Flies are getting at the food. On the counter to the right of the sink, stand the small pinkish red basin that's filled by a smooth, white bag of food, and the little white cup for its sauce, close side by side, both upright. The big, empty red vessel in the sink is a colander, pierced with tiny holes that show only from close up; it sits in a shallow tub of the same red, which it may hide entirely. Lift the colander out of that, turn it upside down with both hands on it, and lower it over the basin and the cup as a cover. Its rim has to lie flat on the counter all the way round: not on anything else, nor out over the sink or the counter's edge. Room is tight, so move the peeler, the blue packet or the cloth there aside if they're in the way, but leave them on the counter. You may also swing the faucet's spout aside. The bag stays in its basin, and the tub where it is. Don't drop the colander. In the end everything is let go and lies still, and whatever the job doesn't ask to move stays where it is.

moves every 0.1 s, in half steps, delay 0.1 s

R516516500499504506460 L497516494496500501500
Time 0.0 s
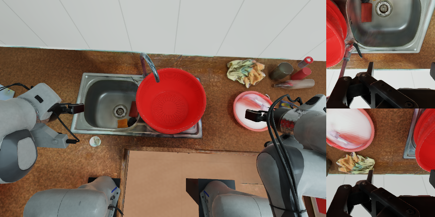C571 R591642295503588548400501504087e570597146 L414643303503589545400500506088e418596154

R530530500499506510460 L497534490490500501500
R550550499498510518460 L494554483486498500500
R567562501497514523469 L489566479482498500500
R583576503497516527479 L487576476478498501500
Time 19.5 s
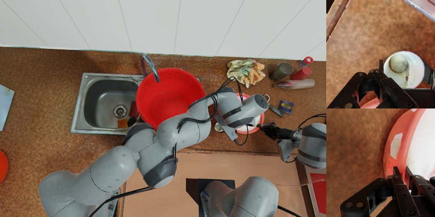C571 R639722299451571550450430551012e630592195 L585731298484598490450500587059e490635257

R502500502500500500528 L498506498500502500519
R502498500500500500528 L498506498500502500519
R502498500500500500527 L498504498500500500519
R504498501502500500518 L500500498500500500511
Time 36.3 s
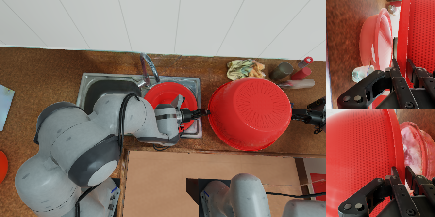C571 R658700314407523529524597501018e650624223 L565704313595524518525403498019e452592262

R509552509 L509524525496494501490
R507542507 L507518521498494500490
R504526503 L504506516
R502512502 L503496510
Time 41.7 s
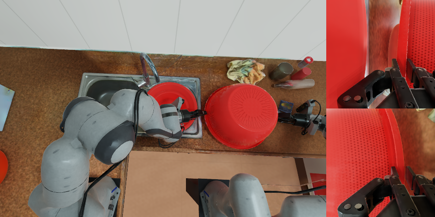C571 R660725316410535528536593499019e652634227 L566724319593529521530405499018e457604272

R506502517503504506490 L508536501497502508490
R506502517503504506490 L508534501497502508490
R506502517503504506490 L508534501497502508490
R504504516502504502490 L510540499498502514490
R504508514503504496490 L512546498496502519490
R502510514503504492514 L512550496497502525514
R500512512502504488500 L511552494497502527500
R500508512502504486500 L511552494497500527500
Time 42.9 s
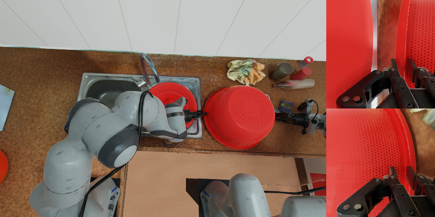C571 R661728317415545527547588501022e651629226 L567729319588543520544410498022e460605270

R497512506501506490500e501486478 L504538499497498521500
R505508507501508496500 L494532499496498517500
R515504508502508500500 L484528498496498513500
R529498508502508502500 L466518499495498511500
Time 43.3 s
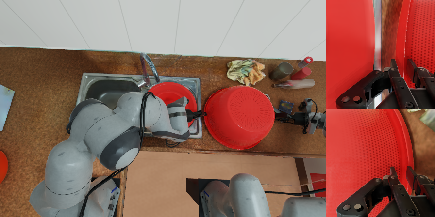C571 R661729316417550526552585501022e650626226 L567730319586546520548412498022e461604269

R544494510503510504500 L449510499495498509500
R554472513503510504500 L439484498495498509500
R562454512503510504500 L435460499495498509500
R560434512501510504500 L430434493495500509500
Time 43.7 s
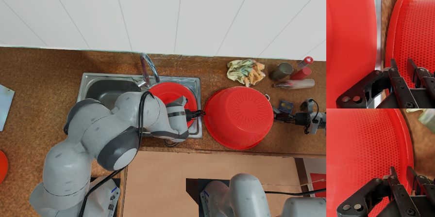C571 R664727316418551526553585502022e650625226 L564726320586547521548412498022e459601268

R556418513501510506500 L427420483495500509500
R552400513499510506500 L401424471493500511500
R550388512499512506500 L376434460493500511500
R542414513499512506500e503496477 L363460454494500513500
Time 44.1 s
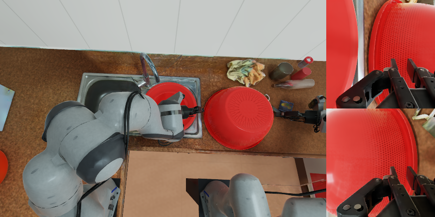C571 R669715316418551525553585503022e649623225 L556712319586546521547412498022e452591261

R534444512499514506500e507506479 L362478452493500511500
R528472510499514506500 L372488450495500507500
R523492507499512508500 L378496450495502507500
R521496507499512508500 L387498453495502505500
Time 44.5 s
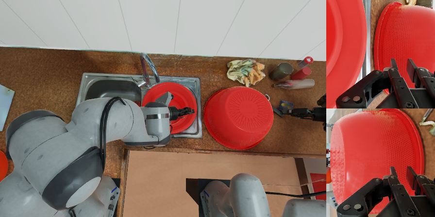C571 R670709316418551526554584502022e649621224 L540707315585548522549413498022e444582252

R521496509499512508500 L395498457495502505500
R521496509501510506500 L413500467495500505500
R517498508503508504500 L426500472495500505500
R511500507 L436502476495500505500
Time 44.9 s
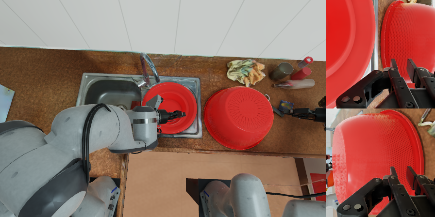C571 R672708317418549529551586500022e649622223 L529706310585548521549413498022e440577246

R505502505 L443504479495500505500
R501502506 L447506483495500505500
R499500504 L452508484495500505500
L456508486495500505500
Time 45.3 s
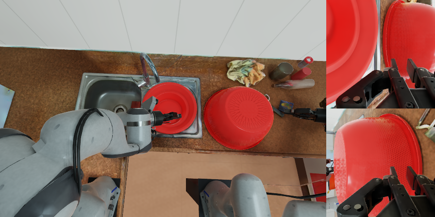C571 R673708317418548531550586500022e650624222 L524705308585548521549413497022e438576243

L460508487495500505500
L460508489495500505500
L462508489495498505500
L467510492495498505500
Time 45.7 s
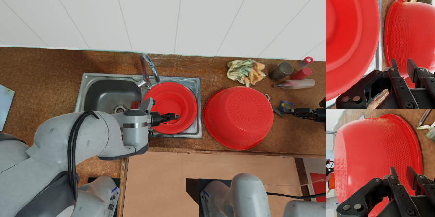C571 R673708318418548530550586500022e650624222 L521704307585548521549413497022e437575241

L473510494495500505500
L477510495495500505500
L479512497493500505500
L479512497493500505500
